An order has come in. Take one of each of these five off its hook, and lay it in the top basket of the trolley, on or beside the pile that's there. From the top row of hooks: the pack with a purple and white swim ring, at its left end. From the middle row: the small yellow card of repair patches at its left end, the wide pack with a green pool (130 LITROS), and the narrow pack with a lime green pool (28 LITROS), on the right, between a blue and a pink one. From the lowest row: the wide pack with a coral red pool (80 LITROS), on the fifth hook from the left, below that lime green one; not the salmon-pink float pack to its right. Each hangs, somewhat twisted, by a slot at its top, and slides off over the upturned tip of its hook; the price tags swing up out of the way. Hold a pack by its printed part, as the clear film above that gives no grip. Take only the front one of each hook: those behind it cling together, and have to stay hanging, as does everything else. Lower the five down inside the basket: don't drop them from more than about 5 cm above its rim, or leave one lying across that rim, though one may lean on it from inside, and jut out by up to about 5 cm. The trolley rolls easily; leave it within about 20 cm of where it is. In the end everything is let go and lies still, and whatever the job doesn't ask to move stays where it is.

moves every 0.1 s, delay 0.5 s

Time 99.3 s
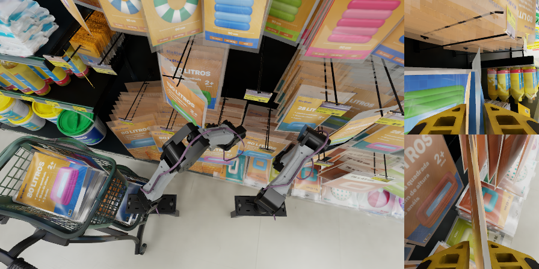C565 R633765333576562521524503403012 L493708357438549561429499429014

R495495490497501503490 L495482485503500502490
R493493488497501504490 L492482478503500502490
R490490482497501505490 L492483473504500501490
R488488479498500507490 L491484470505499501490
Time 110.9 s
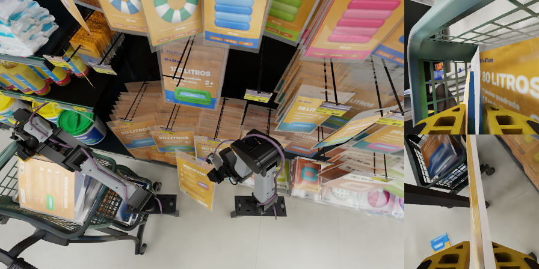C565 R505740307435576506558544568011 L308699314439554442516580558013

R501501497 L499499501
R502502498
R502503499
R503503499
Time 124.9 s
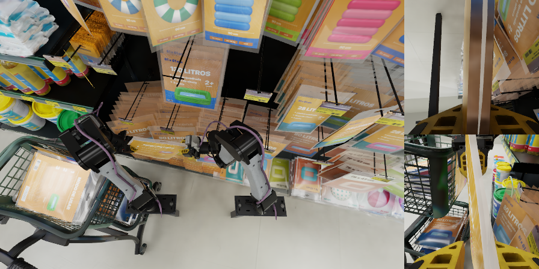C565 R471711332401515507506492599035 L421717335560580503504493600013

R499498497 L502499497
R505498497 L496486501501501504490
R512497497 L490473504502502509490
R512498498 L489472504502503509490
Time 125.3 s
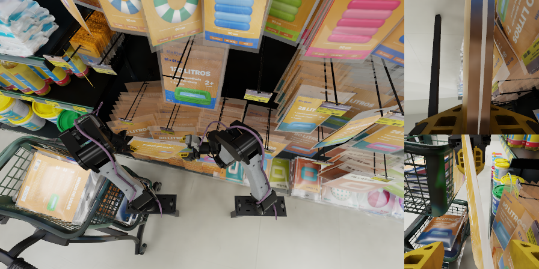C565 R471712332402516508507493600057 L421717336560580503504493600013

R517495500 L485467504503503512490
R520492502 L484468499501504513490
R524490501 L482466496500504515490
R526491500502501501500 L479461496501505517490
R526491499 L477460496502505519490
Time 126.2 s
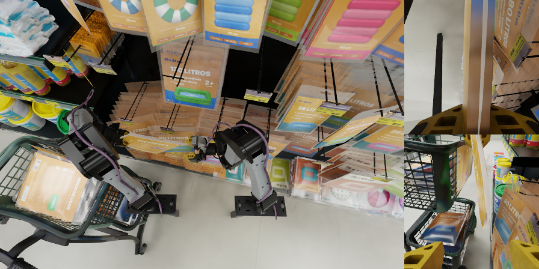C565 R478712330401516507506494600057 L415704338548588507509487599013

R520500499491515490500 L469462496504505522490
R522503502490517488500 L468461497504505522490
R522508502488517488500 L466461498505505522490
R524509504487518488500 L464461499505504523490
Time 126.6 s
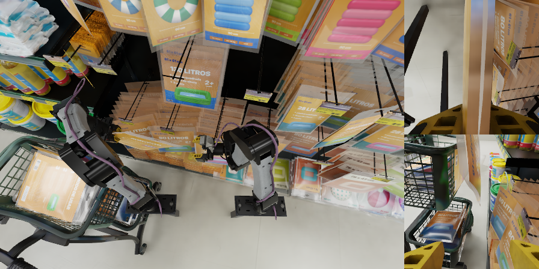C565 R487708330402516511510494599057 L409689337531595509517486597013

R526510505487519488500 L463460499506504524490
R527512504486519488500 L462460500506504525490
R528511504485520488500 L460458500507504526490
R529512504485520488500 L458457500507503527490
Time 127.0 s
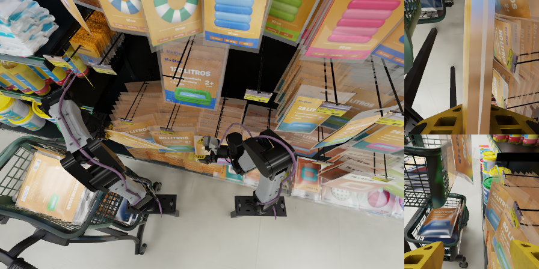C565 R492703327405522520520496598057 L404676336517598511525485596013

R530513503484520489500 L457456501507503527490
R532515501484521489500 L455455500506503529490
R533516499484521489500 L453454498505503529490
R533515498485521490500 L451454498505502530490
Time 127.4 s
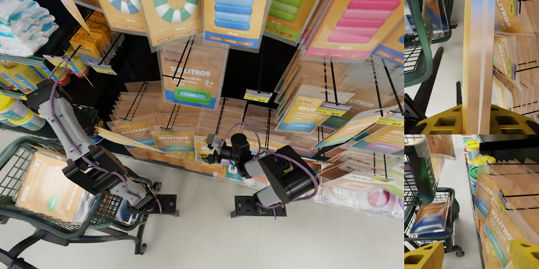C565 R496700328410530531532498595057 L399666334504599514531485594013

R535514498486522491500 L449454494503501531490
R536515497486522491500 L447456491501501531490
R537515497487522491500 L446457490499500530490
R540514496488524491500 L442458490497499531490
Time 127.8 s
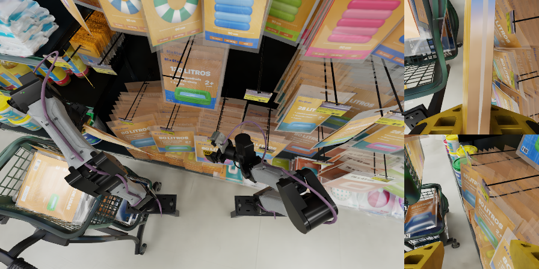C565 R504697329419539545549502587057 L392654332488598519538487592013

R543513496488526492500 L438461491495497531490
R537512496490522493500 L444472495494497526490
R537513497490522493500 L438481495492494525490
R537512496491522493500 L433484495491492525490
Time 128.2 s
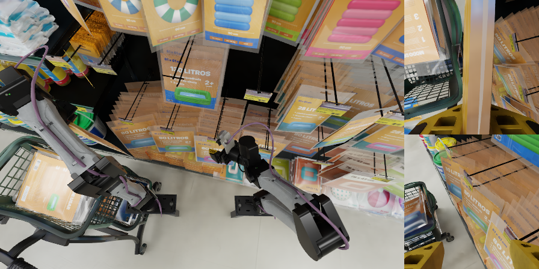C565 R511696329431546556564504577057 L385643328472594521543492590013

R537509497492522493500 L428482496492490527490
R538507497493523494500 L426490498490490527490
R538503499495523494500 L426498499489489526490
R537500499496523494500 L428505499488489524490
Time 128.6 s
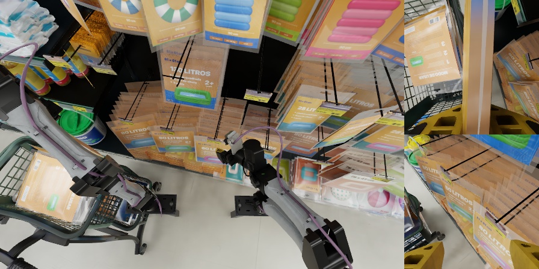C565 R520694328445551566578504562057 L376634323457588519545503589013

R538498499496523494500 L431515498486489522490
R538494499497523494500 L434520498485488521490
R538491500498523495500 L437520497485489521490
R538491499498523494500 L440520496485489521490
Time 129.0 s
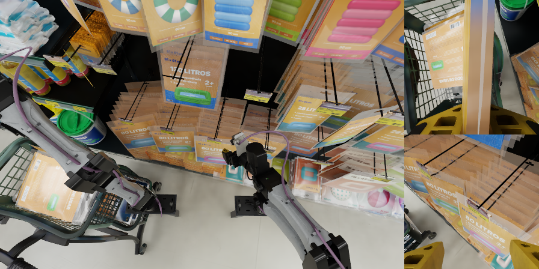C565 R528696327459556572588503547057 L366637320451587507542517589013

R538491498498523494500 L442521494485489522490
R538490497498523494500 L445522492485489521490
R538489497499523494500 L447523491484489521490
R539488496500524494500 L448524490483489521490
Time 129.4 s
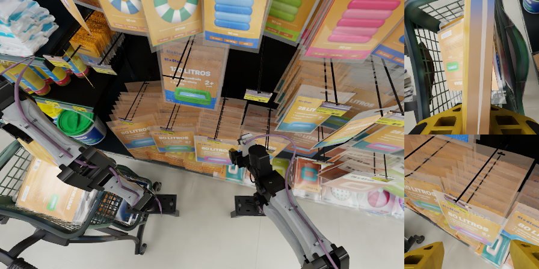C565 R537696326476559577595500530057 L358647317449586491538532587013

R538488495500523494500 L450524490483489521490
R540487494500524494500 L451525488482490522490
R542486494501525494500 L452526487481490522490
R538486494501523494500 L455520487483491522490
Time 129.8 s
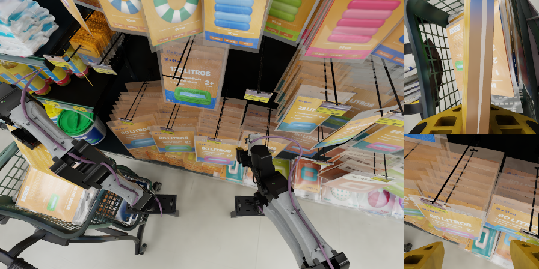C565 R546694326493561579599497512057 L352660315450583477535544583013

R540485492502525494500 L453518487482491522490
R542483490502526493500 L453519487481492523490
R536485491502522494500 L457510488483493522490
R539484489503524493500 L461513487483494520490
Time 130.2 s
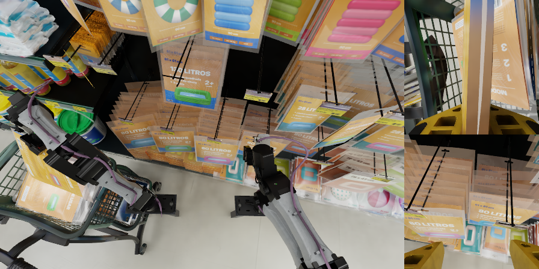C565 R553693325508562578600493495057 L347672314450580466533554578013

R542483488504525493500 L463517487483495518490
R549479486507528492500 L466522487483495515490
R551476486510529492500 L470526487484495512490
R549473488514528491500 L474526488486496509490
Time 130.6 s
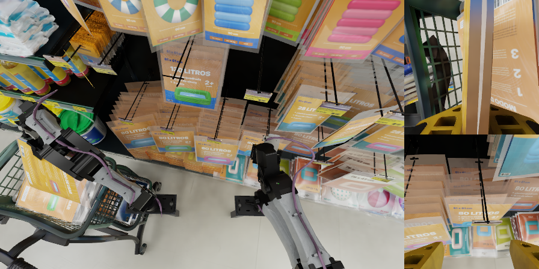C565 R564690324529560575595489472057 L340685311449572454528565571013

R547472490517526491500 L478526489488497507490
R546473492518524491500 L481520491491497506490
R546474493519523491500 L484516493493498506490
R542474496519520491500 L486513494494498505490
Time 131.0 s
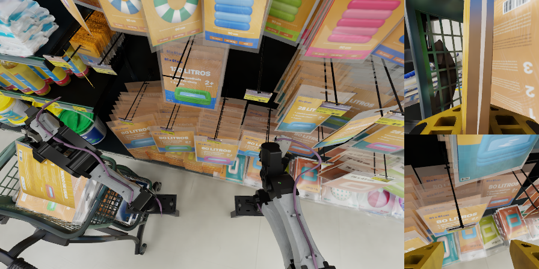C565 R575688321548556568586486451057 L335691309446564446522573565013

R537474498518516491500 L487512495495498505490
R531476500516513492500 L488511495495498505490
R519482502511508494500 L488511495495498505490
R515485503509505495500 L489509496495499505490
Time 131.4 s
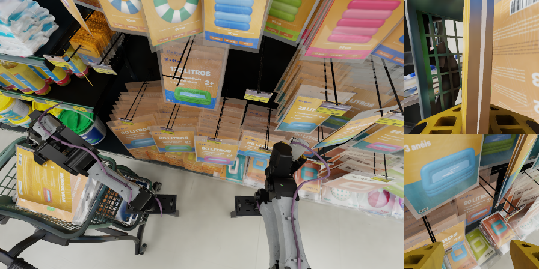C565 R589682319568543560569491428057 L332695307445559441520578560013

R514487502508505495500 L491505497497499504490
R515489500507506496500 L494501500499500503490
R514491499506505496500 L497498501
R512491499506505497500 L499497502
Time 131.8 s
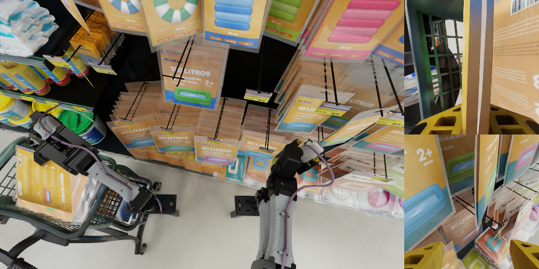C565 R600677317580529552554500416057 L331696307445558439519579558013

R512492499506505497500 L500497501
R511492499505504497500 L500497501
R511493499505505497500 L500497501
R508494498504504498500 L500497501
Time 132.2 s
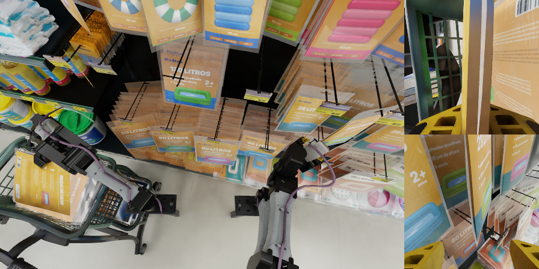C565 R604674318583523550551504414057 L329699305445555437516581556013

R505496499502503498500 L500497501
R504497497501502499500 L500497500
R504499497 L500497500
R504500497 L500497499
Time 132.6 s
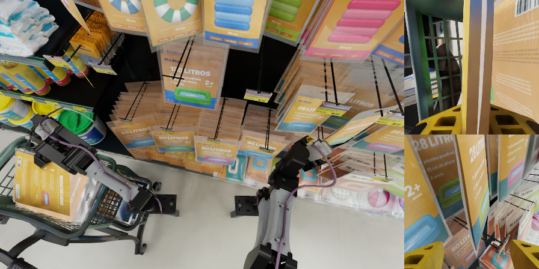C565 R607672318585518549548508413057 L329699305445555437517581556013

R503500497 L500497500
R502500498 L500497500
R501500499 L500496500
R501501499 L500497499
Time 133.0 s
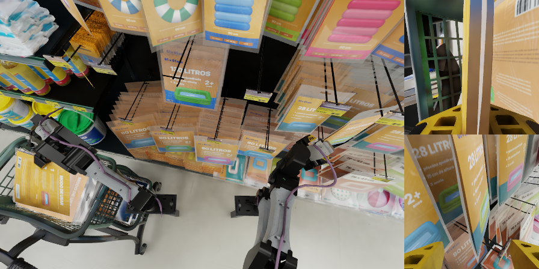C565 R608671319586516548547510413057 L329699305445555437517581556013

L500497499
L500497499
L500497500
L500497500
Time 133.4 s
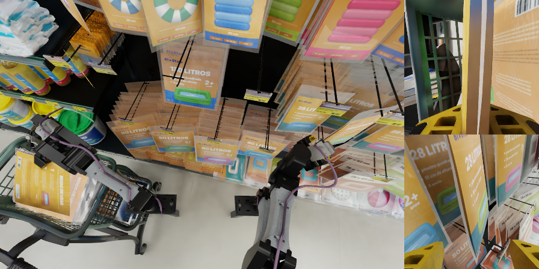C565 R608671318586516548547510412057 L329699305445554437516581556013

L500497500
L499497500
L499497500
L499497500
L499497500
L499497500
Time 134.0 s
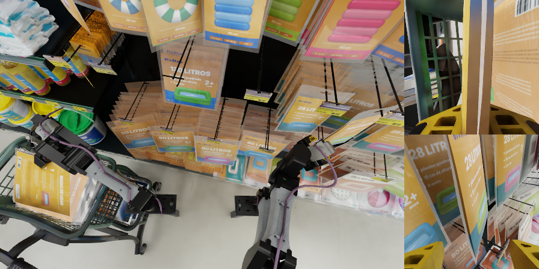C565 R608671318587516547546509412057 L329699305445554437516581556013

L499497500
L500497500
L500497500
L500497500
L499498500
L500498500
R505497507498502497500 L500498500500500501529
R510494515495504495500 L500498500500500501529
R519492523493506492500 L500498500500500500522
R525483529494507489500
R530473528501505489500 L504498504
R534469523506503490500 L507495509
R533471516509501492500 L513488516
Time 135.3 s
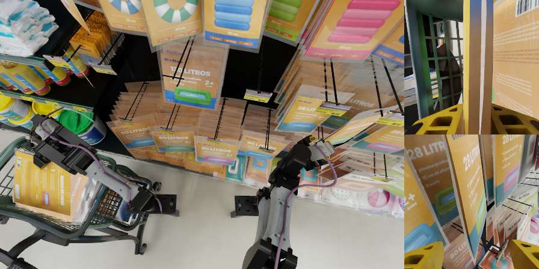C565 R609672319588517545545507411057 L329699305445554437516582555029

R531474517509499494500 L518482524
R526480518507496495500 L522477527504501501500
R525483516506496496500 L526476524506502501500
R519484512505496497487 L527474519510503500500
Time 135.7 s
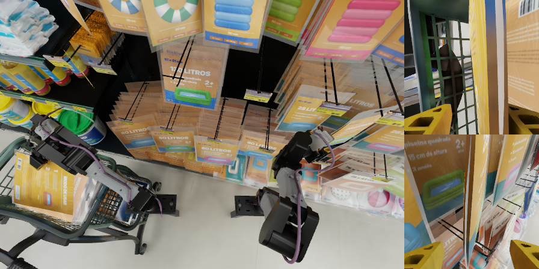C565 R616678326590521538541491409057 L329698305444554437516582555040

R514484511505495497487 L526473517513505500500
R507484511504495497460 L526477517515507499500
R504486510504496497460 L527485519516509497500
R502487510503497498469 L526490522516511496500
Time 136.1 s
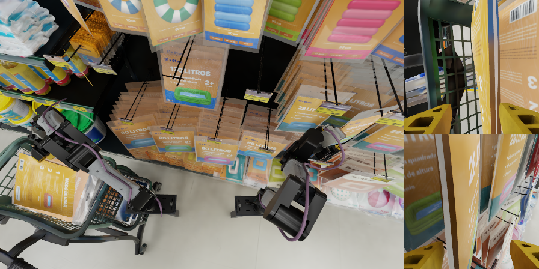C565 R626676328592517534536493407057 L332693312442553438516582555040

R502487508504498498486 L525491525516513495500
R502487507504498498488 L525491527517514496505
R502487507503498498488 L524489528517514496505
R502484507503498498488 L524488529517515497500
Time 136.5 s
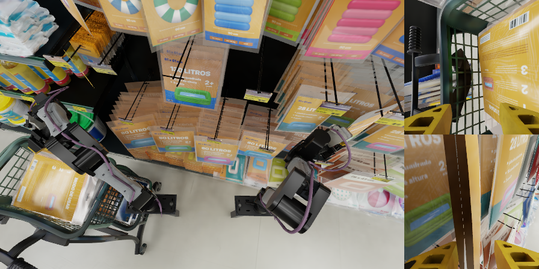C565 R631675329592515536537494407022 L340676317434554447513577562040

R502481505503499498490 L523488530517515497500
R500480498504500497490 L524489530516516497500
R498482491503500497490 L523488531517517497500
R496479481504500497490 L523488532517517497500
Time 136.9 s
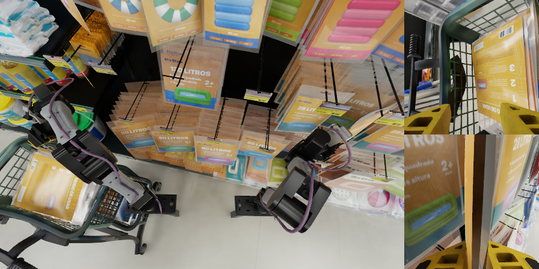C565 R632675329592515537538494408013 L348665321428557462517568571043

R494478475504500497490 L523486532517518498500
R492479470504500497490 L524486534516518498500
R491478467505501496490 L524485534516519499500
R491479465506501495490 L524484535516519499505
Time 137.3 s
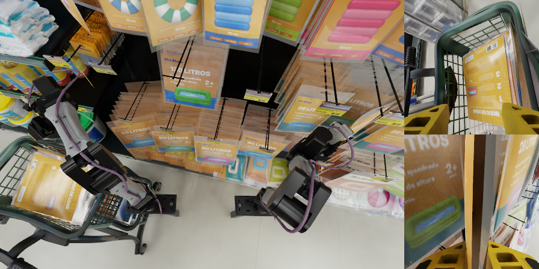C565 R632674331591516538539494408013 L356654326421558480523558578044

R491479465506501495490 L524483535517519499505
R490485465506500495490 L524482536517520500500
R488495465503498497490 L524481537517520500500
R488512465493498503490 L525480538516520500500
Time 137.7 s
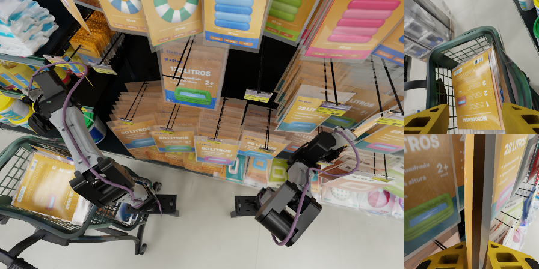C565 R630672324590519538540493409012 L363644330417556499531547582044

R488521465484498509490 L525478538517521501500
R486526468478497512490 L526477539517521501500
R484527470475497515490 L526473538517521502500
R482522472475496514490 L527473538517521502505
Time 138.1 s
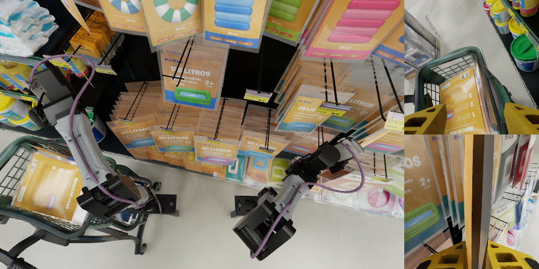C565 R629665311593512536537497407012 L371634335416550519540536584049

R482517473475496513490 L527472539517522502505
R481517473475496513490 L528470539517522503500
R480516475474495513490 L529467539518522504500
R480515477474494512490 L530465538518522504500
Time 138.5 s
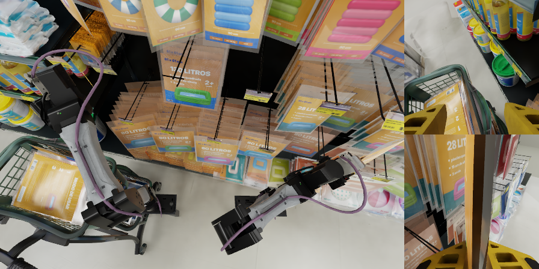C565 R627669299593521531534489406012 L378625339417543535549527583049

R479515478474493513490 L530464538518522504500
R480514479474492512490 L531463537518523504500
R480512480475491512490 L533461537518523505500
R481512482475490512490 L534458535519523506500
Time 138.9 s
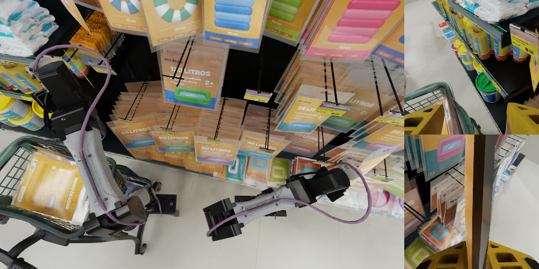C565 R622675287588543521536470412012 L386614344422531554560517578053

R482513483475489513490 L535455534520523506500
R487509489482491509490 L534455531519522506505
R492504493488494505490 L532458529518521506505
R496499497494497501490 L529464527515519506500
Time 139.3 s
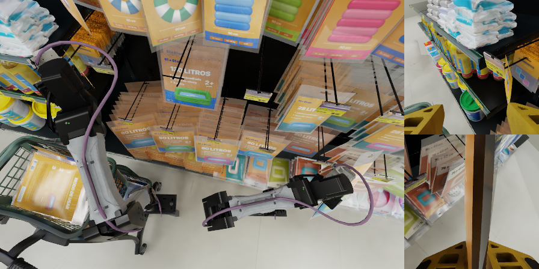C565 R617680280581558513544456421012 L393606348427521566568510572053

R499496498497499499490 L523473524511516505500
R501494498 L521477522510515505500
R501494498 L520479521509514504500
R501495499 L521481522508514504500
